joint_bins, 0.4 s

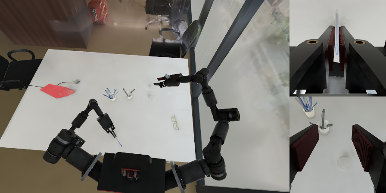R joints -37 47 85 -90 83 84 -17, 609 -88 362, 31 68 -67, 91 -43 -1, 47. L joints 65 86 -86 -94 -68 112 -95, 230 233 19, -50 -47 -73, 69 -72 0, 5. Camera -91 -42 1367, 48 3 -88, 10 -99 2

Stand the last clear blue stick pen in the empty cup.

128 128 128 128 128 128 128 146 126 127 126 123 125 133 121 1
